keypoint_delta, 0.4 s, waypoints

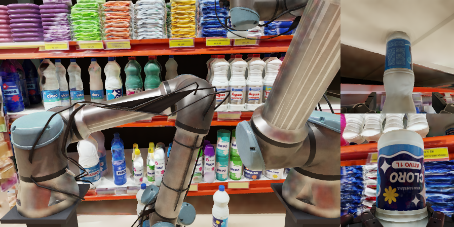R 265 -167 986, 23 19 96, -97 0 23, 72. L -106 687 957, -48 46 75, -84 0 -54, 87. Camera 861, -1 24 97, 100 3 0

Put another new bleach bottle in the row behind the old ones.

R500500500462500509538500491 L470578559494452518486451514
